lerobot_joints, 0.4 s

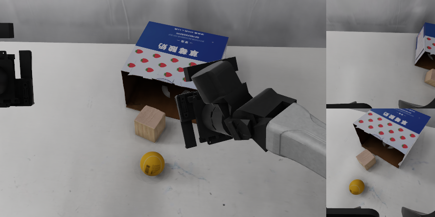R joints 40 80 67 -35 15 17, 291 -92 194, 66 21 -72, 29 -96 -1, 73. L joints 0 71 72 -41 -1 0, 338 294 259, 77 1 -64, 1 -100 -1, 74. Camera -232 0 905, 64 -1 -77, -1 -100 0
{"right_j1.pos": 39.8, "right_j2.pos": 79.5, "right_j3.pos": 66.6, "right_j4.pos": -35.4, "right_j5.pos": 15.2, "right_j6.pos": 17.3, "right_grip.pos": 99, "left_j1.pos": -0.5, "left_j2.pos": 71.3, "left_j3.pos": 72.1, "left_j4.pos": -40.7, "left_j5.pos": -0.9, "left_j6.pos": -0.3, "left_grip.pos": 100}

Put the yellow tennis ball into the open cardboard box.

{"right_j1.pos": 46.3, "right_j2.pos": 87.1, "right_j3.pos": 64.4, "right_j4.pos": -30.4, "right_j5.pos": 18.2, "right_j6.pos": 21.8, "right_grip.pos": 100, "left_j1.pos": -0.5, "left_j2.pos": 71.3, "left_j3.pos": 72.1, "left_j4.pos": -40.7, "left_j5.pos": -0.9, "left_j6.pos": -0.3, "left_grip.pos": 100}
